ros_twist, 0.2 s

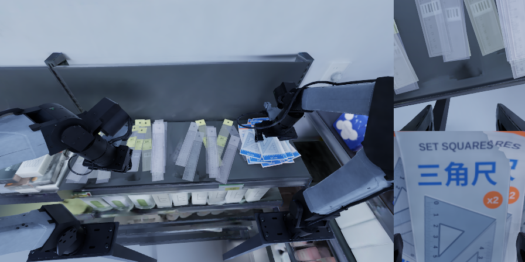R 298 -324 51, 20 -1 -98, 1 -100 1, 95. L 175 201 111, 23 -4 -97, -18 -98 0, 55. Camera -89 -1 573, 64 -6 -77, -6 -100 3

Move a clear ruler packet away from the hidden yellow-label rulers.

right_twist: {linear: {x: -0.015, y: 0.071, z: 0.089}, angular: {x: 0.03, y: 0.01, z: -0.30}}
right_gripper: {position: 0.086}
left_twist: {linear: {x: 0.000, y: 0.000, z: 0.000}, angular: {x: 0.00, y: 0.00, z: 0.00}}
left_gripper: {position: 0.055}
